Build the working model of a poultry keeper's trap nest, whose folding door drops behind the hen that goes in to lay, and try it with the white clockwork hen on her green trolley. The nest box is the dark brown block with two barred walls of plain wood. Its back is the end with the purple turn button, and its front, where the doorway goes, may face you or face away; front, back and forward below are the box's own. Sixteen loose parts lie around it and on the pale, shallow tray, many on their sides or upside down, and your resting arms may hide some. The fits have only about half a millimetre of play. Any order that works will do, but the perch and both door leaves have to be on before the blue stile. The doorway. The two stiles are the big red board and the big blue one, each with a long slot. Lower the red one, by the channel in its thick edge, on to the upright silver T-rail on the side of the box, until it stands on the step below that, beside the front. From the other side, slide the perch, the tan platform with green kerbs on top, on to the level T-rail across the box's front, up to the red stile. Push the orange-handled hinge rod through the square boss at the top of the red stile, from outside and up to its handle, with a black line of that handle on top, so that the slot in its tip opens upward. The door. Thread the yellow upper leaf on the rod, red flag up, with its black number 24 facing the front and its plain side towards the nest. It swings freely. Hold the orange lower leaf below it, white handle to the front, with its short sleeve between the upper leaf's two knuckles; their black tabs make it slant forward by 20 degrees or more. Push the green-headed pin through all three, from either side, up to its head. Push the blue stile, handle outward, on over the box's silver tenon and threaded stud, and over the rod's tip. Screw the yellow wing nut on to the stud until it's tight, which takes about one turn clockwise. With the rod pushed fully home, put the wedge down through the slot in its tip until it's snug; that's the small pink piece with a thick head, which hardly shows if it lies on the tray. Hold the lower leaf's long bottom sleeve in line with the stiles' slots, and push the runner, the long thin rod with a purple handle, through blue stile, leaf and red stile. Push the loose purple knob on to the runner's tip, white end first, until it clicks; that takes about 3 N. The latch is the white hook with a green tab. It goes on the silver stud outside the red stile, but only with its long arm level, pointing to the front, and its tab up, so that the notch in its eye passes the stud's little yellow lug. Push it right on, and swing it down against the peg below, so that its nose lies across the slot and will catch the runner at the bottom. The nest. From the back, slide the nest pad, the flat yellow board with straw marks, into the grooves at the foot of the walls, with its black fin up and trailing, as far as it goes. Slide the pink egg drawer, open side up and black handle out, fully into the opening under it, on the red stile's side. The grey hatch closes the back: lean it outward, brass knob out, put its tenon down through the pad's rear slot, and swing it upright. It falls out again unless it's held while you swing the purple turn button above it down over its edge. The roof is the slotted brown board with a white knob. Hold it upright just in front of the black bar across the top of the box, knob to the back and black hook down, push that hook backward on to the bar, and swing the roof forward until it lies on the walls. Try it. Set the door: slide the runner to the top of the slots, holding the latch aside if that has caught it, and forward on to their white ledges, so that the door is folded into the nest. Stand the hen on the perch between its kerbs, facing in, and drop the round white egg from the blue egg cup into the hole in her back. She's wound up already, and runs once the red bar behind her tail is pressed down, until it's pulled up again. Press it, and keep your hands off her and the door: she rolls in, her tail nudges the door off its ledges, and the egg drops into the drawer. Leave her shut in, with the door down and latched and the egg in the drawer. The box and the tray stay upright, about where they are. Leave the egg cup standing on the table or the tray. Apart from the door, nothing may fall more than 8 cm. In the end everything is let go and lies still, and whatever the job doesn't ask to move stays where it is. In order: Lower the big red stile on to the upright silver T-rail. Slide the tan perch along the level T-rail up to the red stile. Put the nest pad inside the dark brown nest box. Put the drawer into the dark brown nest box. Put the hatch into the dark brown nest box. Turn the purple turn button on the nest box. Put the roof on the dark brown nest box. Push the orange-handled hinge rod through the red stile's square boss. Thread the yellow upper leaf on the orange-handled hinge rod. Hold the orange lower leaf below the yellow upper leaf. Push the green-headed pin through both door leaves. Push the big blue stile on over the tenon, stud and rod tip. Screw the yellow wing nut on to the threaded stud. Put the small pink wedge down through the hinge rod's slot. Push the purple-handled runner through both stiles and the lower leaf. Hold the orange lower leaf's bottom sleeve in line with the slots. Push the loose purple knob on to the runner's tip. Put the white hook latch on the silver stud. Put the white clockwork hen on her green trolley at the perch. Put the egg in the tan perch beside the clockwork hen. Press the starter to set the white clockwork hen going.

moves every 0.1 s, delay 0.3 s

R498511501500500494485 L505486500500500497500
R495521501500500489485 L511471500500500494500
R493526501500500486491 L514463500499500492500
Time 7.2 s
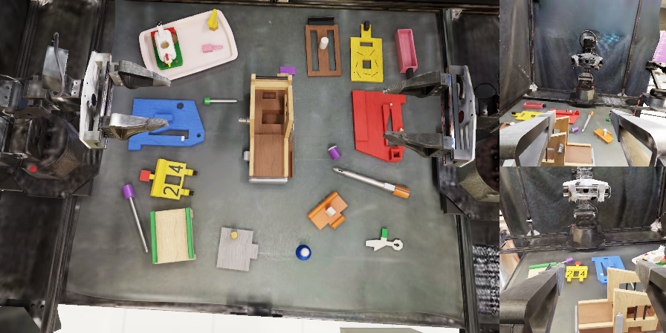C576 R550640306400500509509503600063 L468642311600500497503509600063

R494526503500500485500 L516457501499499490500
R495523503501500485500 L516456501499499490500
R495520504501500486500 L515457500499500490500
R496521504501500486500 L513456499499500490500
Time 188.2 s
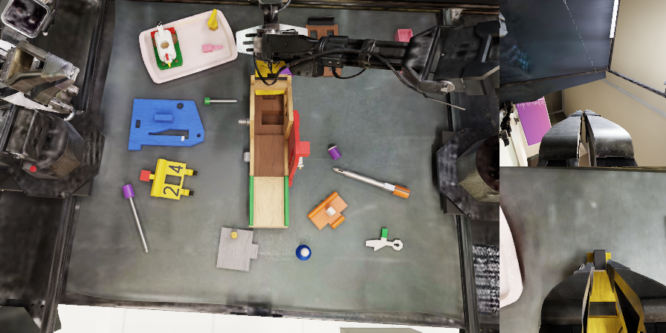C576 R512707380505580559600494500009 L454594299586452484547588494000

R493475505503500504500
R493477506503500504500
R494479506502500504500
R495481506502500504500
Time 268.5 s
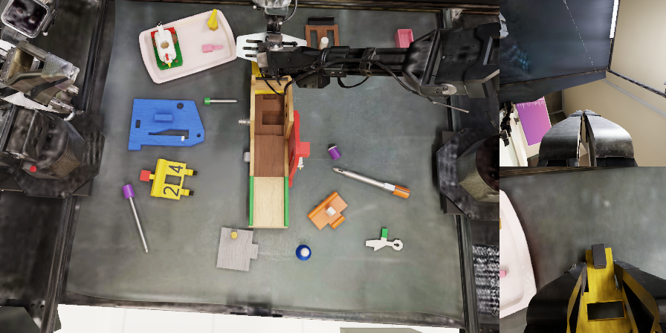C576 R509711380496575565600509497023 L454594299586452484547588494000

R503504502498502499500
R504505502498502499500
R503505502498502499500
R503506502498502499500
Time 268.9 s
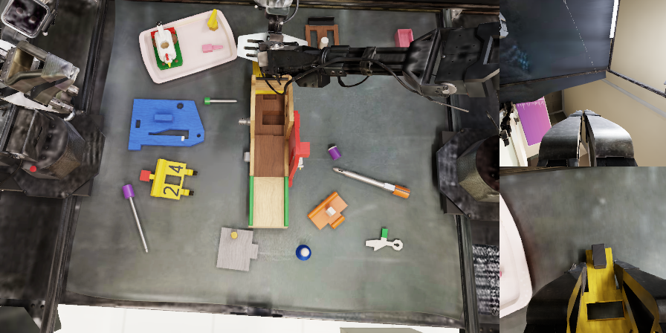C576 R510712380497577564600508495023 L454594299586452484547588494000

R503507502497502499500
R503508502497502499500
R502508503497502499500
R503508504497501499500
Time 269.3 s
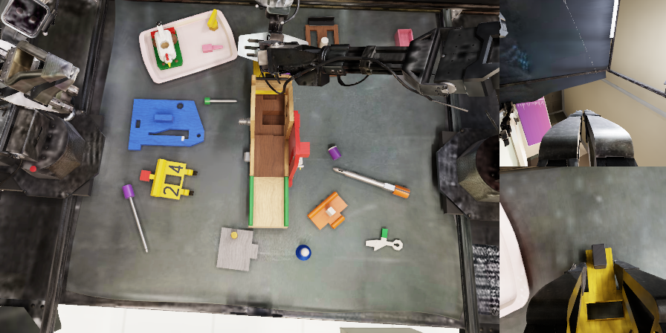C576 R510713379498578562599508493023 L454594299586452484547588494000

R503507503497501500500
R503508503497501500500
R504508504497502499500
R503508504496502499500
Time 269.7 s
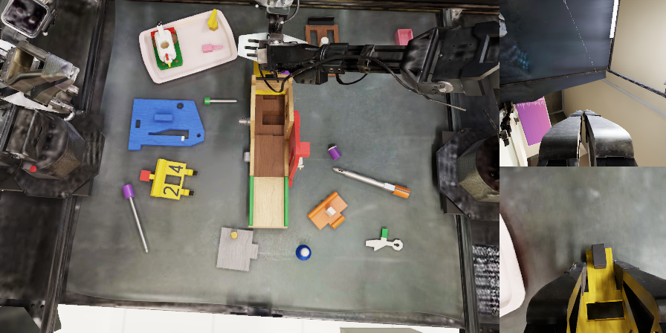C576 R511714379499580560599507492023 L454594299586452484547588494000

R503507504497502499500
R503505504
R502503504
R503504504
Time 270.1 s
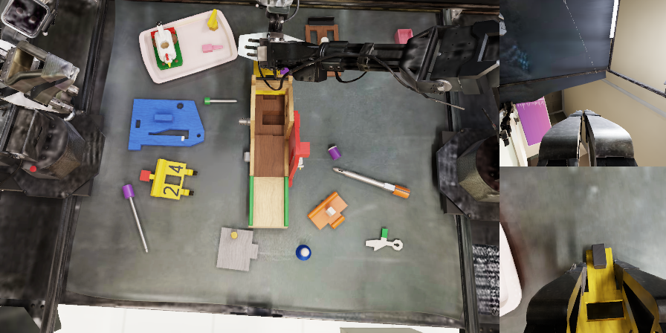C576 R511715379500582557599506491023 L454594299586452484547588494000

R503504504
R502504504
R503504504
R502504504
R503504504
R502504504
R502504504
R502504504
R502504504
R502503504
R500500500500500500500
R500500500
hold
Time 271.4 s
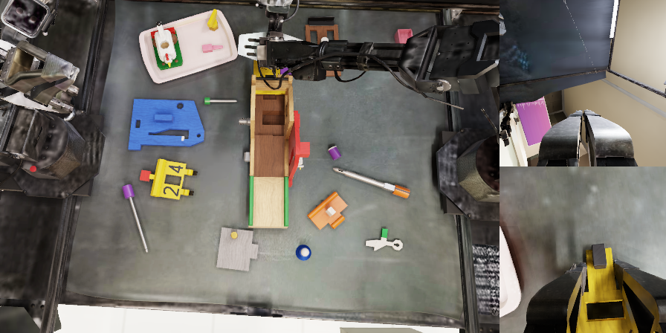C576 R511716379500583556599506491023 L454594299586452484547588494000

hold
R499500500500500500526
R500500500500500500526
R500500500500500500516
hold
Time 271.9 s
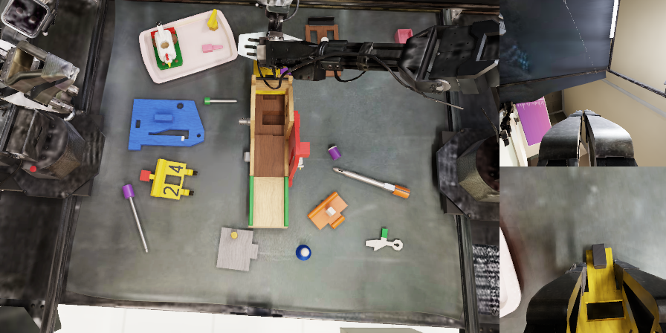C576 R511715379500583556599506491032 L454594299586452484547588494000

hold
hold
hold
R500496500
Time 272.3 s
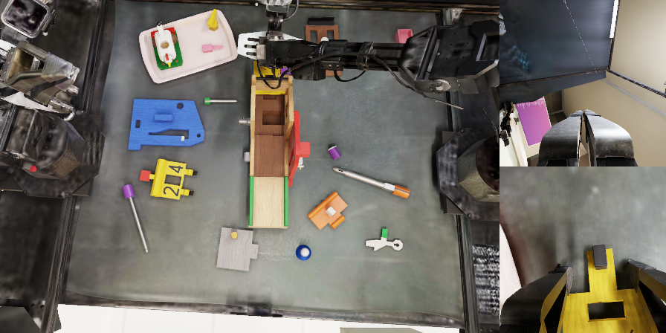C576 R511715379500583557599506491048 L454594299586452484547588494000

R500492501
R499491501497499501500
R498491500493499501500
R497489501491499502500
R498488502491499502500
R496490501490499502500
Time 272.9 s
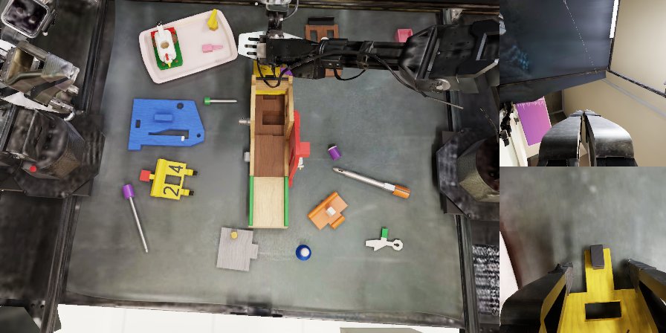C576 R511715379501585553600504492048 L454594299586452484547588494000

R495492499489499502500
R495494499489499502500
R497499498488499501500
R497499498488499501500
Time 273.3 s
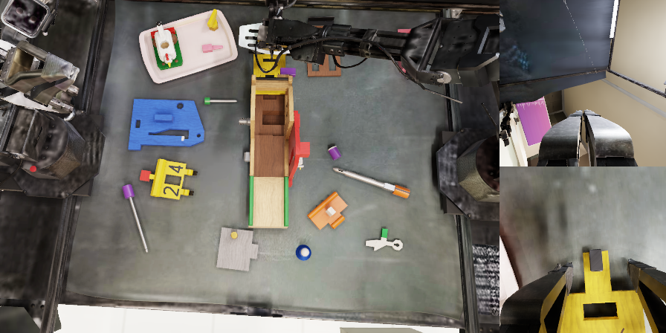C576 R511714380501591542600502493048 L454594299586452484547588494000

R497499498488499501500
R496499498489499501500
R495499498489498501500
R496498499493499501500
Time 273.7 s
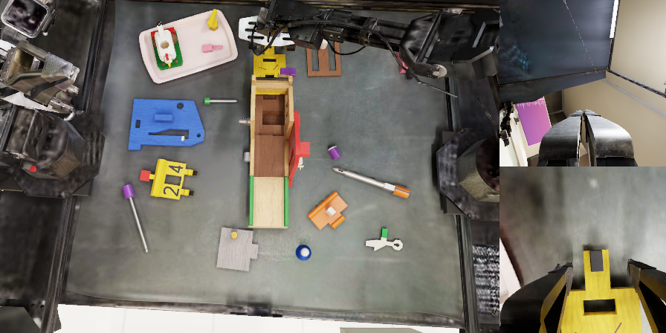C576 R512714379501596528600500495048 L454594299586452484547588494000

R497497500497500501500
R499497503
R499497504
R500497504
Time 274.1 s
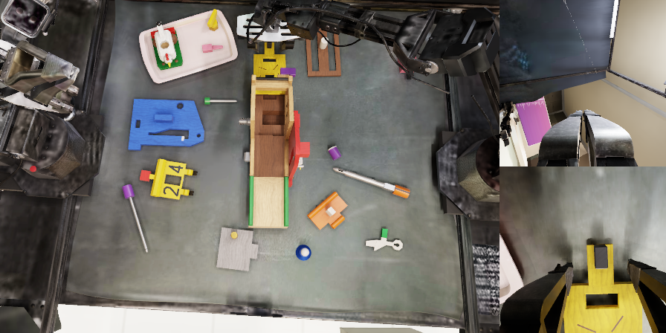C576 R511715378501598518600499497048 L454594299586452484547588494000

R500497504
R501497505
R500497504
R500497504
R500497504
R500497504
R500497504
R500497504
R500498504
R500497504
R500497504
R500497504
R500498504
R500498504
R500498504
R501497504
R500497504
R501498504
R500497504
R500497503
R500499503503500501500
R500499503504499501500
R500499501504499500500
R500497499504499500500
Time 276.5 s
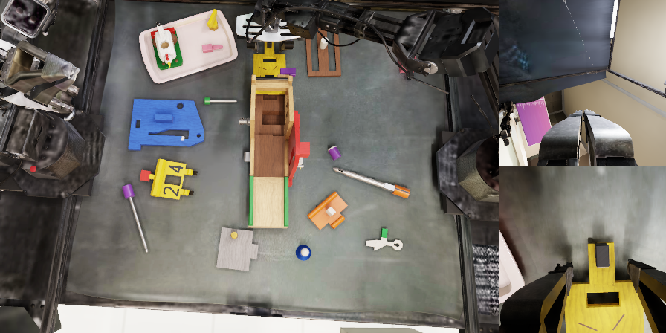C576 R510715378501598519600500496048 L454594299586452484547588494000

R500497497504499500500
R499498496
R498497495
R498498494
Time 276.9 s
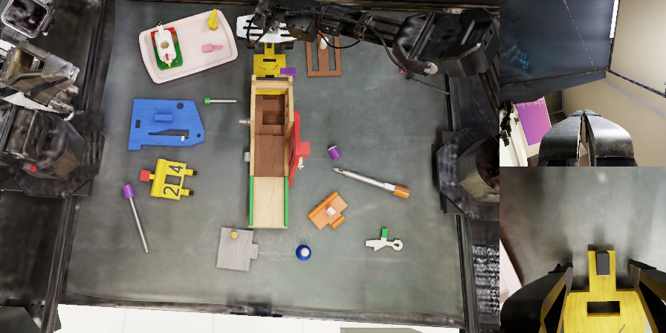C576 R511716380501597523600500497048 L454594299586452484547588494000

R499499494
R499501493
R499501493
R499503493
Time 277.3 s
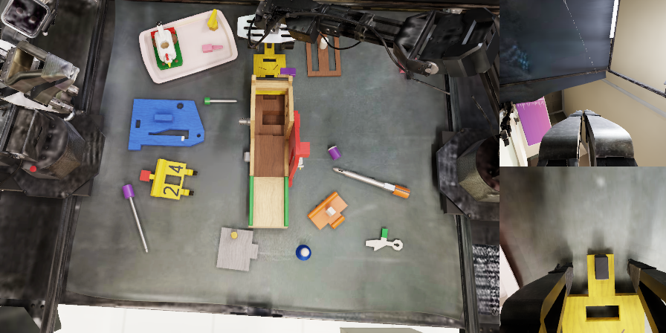C576 R511716380500597524600500497048 L454594299586452484547588494000

R499504493
R499503493
R500504492
R500504492
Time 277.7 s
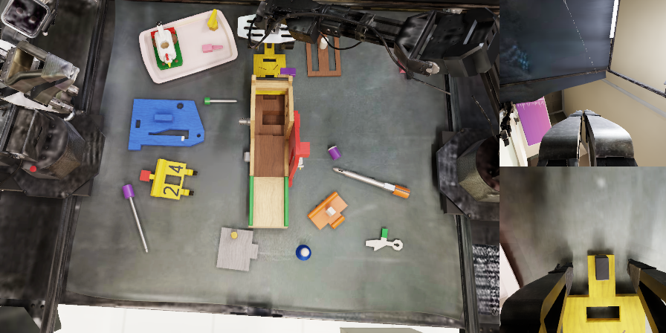C576 R511716380500597525600501497048 L454594299586452484547588494000

R500500500500500500500
R500500500
hold
R499501498
R499501499500500500460
R500501499500500500460
R500501499500500500466
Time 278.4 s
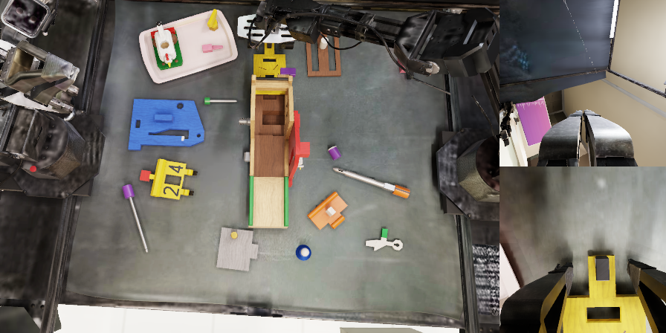C576 R511716380500597525600501497048 L454594299586452484547588494000

R500501499500500500478
R500501499500500500478
R500501499500500500478
hold
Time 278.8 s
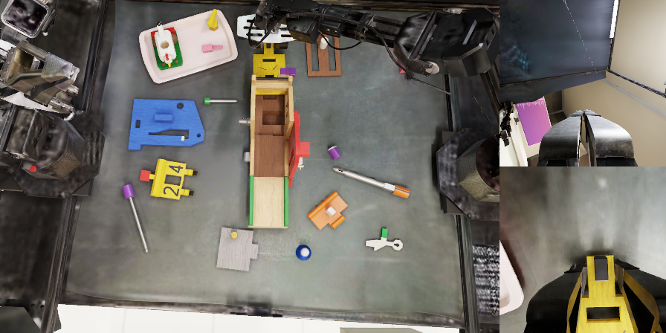C576 R510716380499597524600501497023 L454594299586452484547588494000

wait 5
R500499499502499500490
R499497499
R500496499504500500490
R499493498504500500490
R499492498504499500490
R498490497504499500490
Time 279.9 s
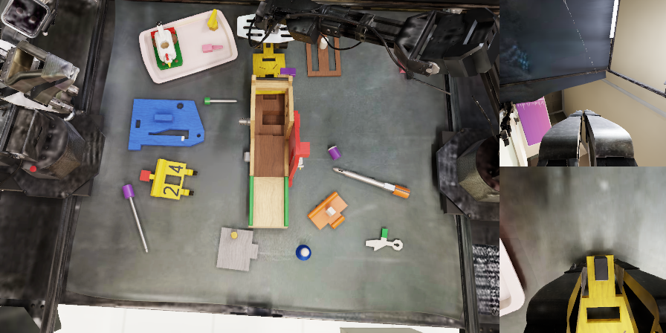C576 R510716381499596526600502497023 L454594299586452484547588494000

R498489498505499500490
R498488498505499500490
R499488497505499500490
R499487497505499500490
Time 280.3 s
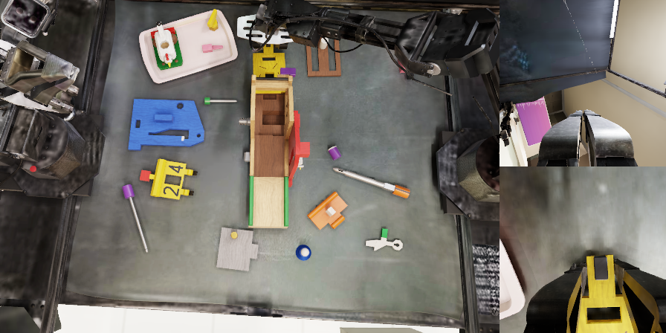C576 R510716381499595530600502496023 L454594299586452484547588494000

R499488496505498500490
R498487497505498500490
R498487496505499500490
R499487496505499499490
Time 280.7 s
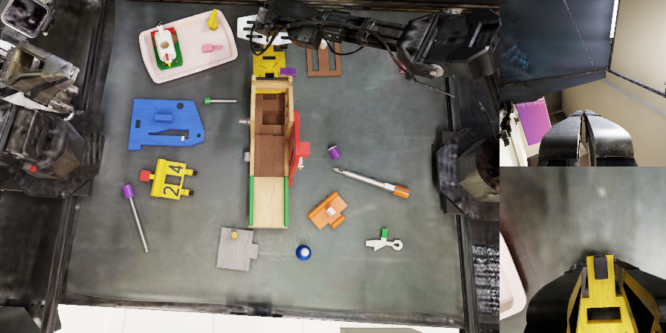C576 R510715382499594535600503496023 L454594299586452484547588494000

R499487496505499499490
R498487495505498500490
R498487495505498500490
R498488495505498500490
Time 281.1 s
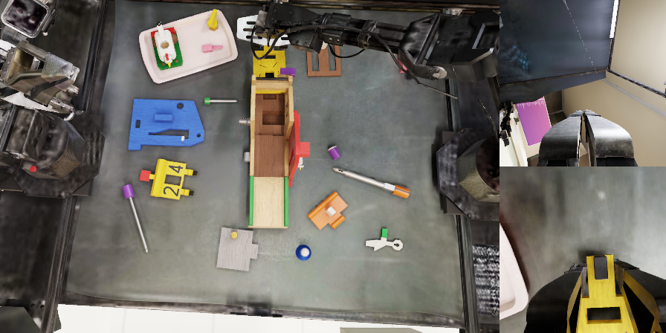C576 R510713382499592539600502496023 L454594299586452484547588494000

R498487495505499499490
R498487494505498499490
R499488495505498499490
R499488494505498500490
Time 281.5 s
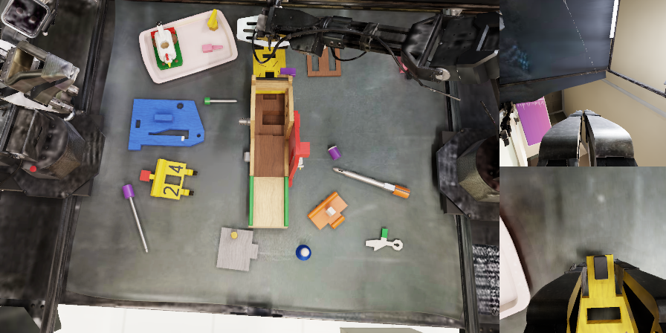C576 R510712382499590544600503497023 L454594299586452484547588494000

R499488494505499500490
R498488494505498499490
R498489494503498499490
R498491494
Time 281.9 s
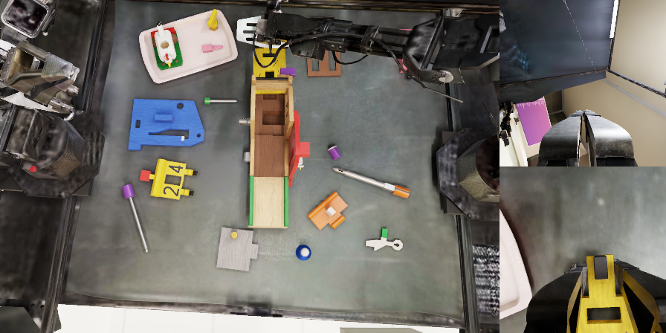C576 R510710382499588548600503496023 L454594299586452484547588494000

R498492494
R498492495
R498492494
R498492494
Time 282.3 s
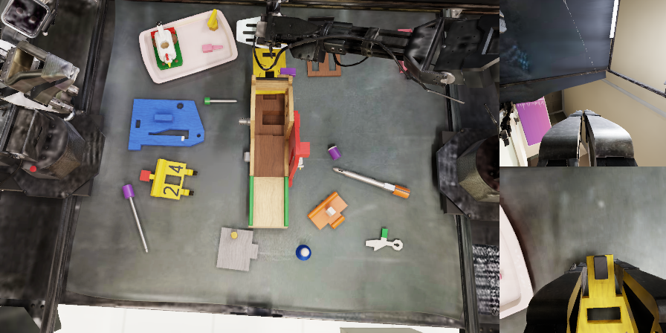C576 R510709382499587550600502497023 L454594299586452484547588494000

R498492494
R499492494
R498492494
R498492494
R499493494
R498492494
R498492494
R498492494
R498492494
R498492494
R499492495
R499494498
R498495498
R499495498
R499495498
R498495498
R499495498
R499495498
R498495498
R499495498501500501505
R499495497
R499496495
R498497495
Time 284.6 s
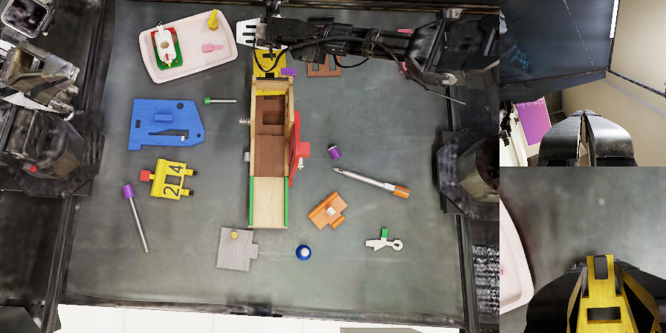C576 R510709381499586550600502497023 L454594299586452484547588494000

R498497494
R498497494501499500500
R498497494
R498498493
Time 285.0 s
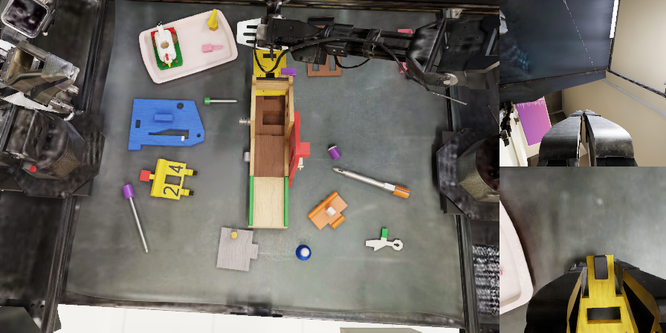C576 R510709380500586551600502497023 L454594299586452484547588494000

R497497492
R497498492
R497498490
R497498490
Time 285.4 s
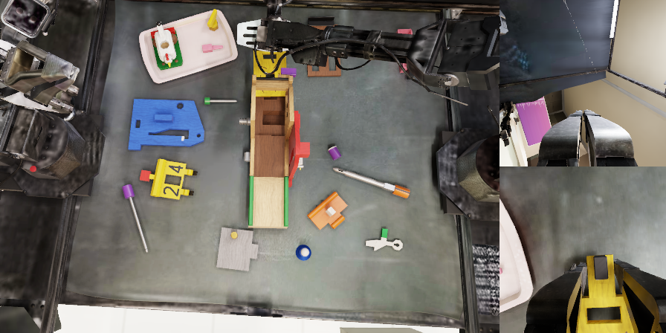C576 R510708380500586551600503496023 L454594299586452484547588494000

R496498489
R495499487
R495498487
R495499485
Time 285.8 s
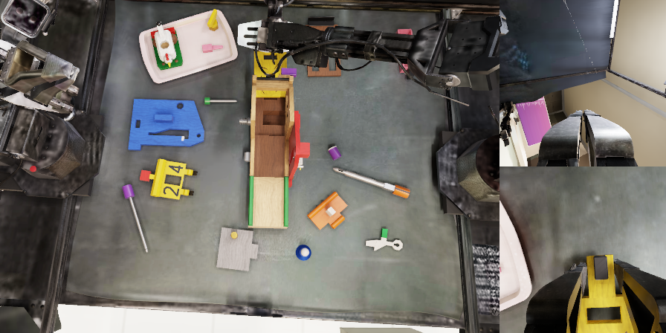C576 R511708380500586552600503496023 L454594299586452484547588494000

R494499484
R493499483499497500500
R492499482499497500500
R492499480499497500500
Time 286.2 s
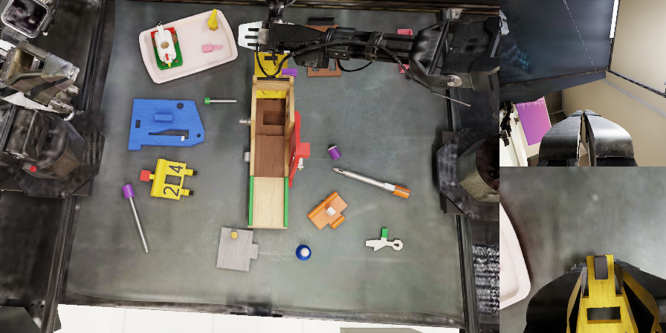C576 R511708379500585552600503495023 L454594299586452484547588494000

R492500481499497500500
R490500481499496500500
R490499483499496500500
R490500482499496500500
